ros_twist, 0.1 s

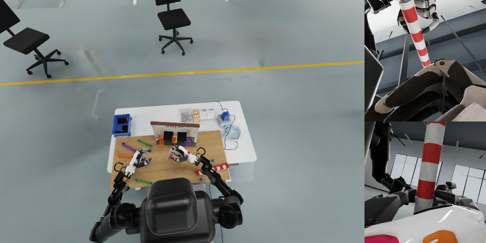R 320 39 329, -37 84 39, 92 29 25, 25, tips -25 121 189, -26 168 195, -32 130 140, -50 131 137, -69 135 136. L 315 161 354, 5 -94 34, 95 15 28, 33, tips 25 120 190, 26 173 196, 33 132 138, 50 134 137, 68 137 134. Camera 8 -25 1314, 49 -1 -87, -2 -100 0

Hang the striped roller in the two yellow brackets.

right_twist: {linear: {x: 0.000, y: 0.000, z: 0.000}, angular: {x: 0.00, y: 0.00, z: 0.00}}
right_gripper: {position: 0.000}
right_thumb: {thumb_x: 0.000, thumb_y: 0.000, thumb_z: 0.000}
right_index: {index_x: 0.000, index_y: 0.000, index_z: 0.000}
right_middle: {middle_x: 0.000, middle_y: 0.000, middle_z: 0.000}
right_ring: {ring_x: 0.000, ring_y: 0.000, ring_z: 0.000}
right_little: {little_x: 0.000, little_y: 0.000, little_z: 0.000}
left_twist: {linear: {x: 0.001, y: -0.113, z: -0.085}, angular: {x: -0.26, y: 0.21, z: -0.23}}
left_gripper: {position: 0.039}
left_thumb: {thumb_x: 0.000, thumb_y: 0.000, thumb_z: 0.000}
left_index: {index_x: 0.000, index_y: 0.000, index_z: 0.000}
left_middle: {middle_x: 0.000, middle_y: 0.000, middle_z: 0.000}
left_ring: {ring_x: 0.000, ring_y: 0.000, ring_z: 0.000}
left_little: {little_x: 0.000, little_y: 0.000, little_z: 0.000}
